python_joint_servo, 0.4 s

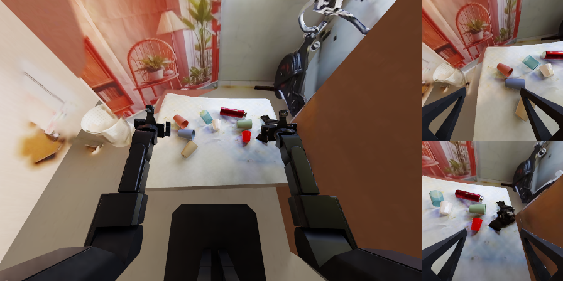R joints -5 9 -1 -85 -1 1 34, 600 -284 280, 83 -10 -55, -2 -99 14, 99. L joints 6 -10 1 86 -1 -1 -34, 610 283 300, 85 10 -52, 1 -98 -18, 100. Torso joints 40. Base. Camera 217 24 808, 50 0 -87, 0 -100 0
right.servo_j([-0.084, 0.161, -0.018, -1.483, -0.016, 0.011, 0.593])
right.gripper.move(0.099)
left.servo_j([0.102, -0.168, 0.010, 1.508, -0.012, -0.017, -0.597])
left.gripper.move(0.100)
torso.move(0.040)
base.move(0.000, 0.000, 0.000)

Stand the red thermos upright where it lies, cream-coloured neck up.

left.gripper.move(0.099)
base.move(0.019, -0.005, -0.002)
